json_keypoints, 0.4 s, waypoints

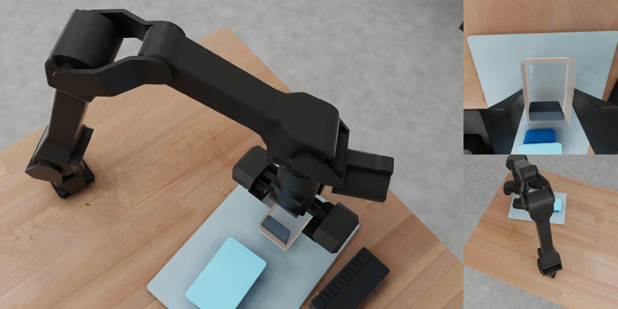R 285 239 34, 1 0 -100, 98 22 1, 52. Camera 437 14 709, -38 29 -88, 61 80 0
{"arm": {"points": [284.6, 238.9, 153.8, 250.0, 231.1, 33.6, 320.5, 247.0, 34.0]}}

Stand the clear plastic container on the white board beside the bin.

{"arm": {"points": [284.5, 238.3, 146.5, 255.7, 231.5, 26.1, 316.3, 244.8, 26.9]}}
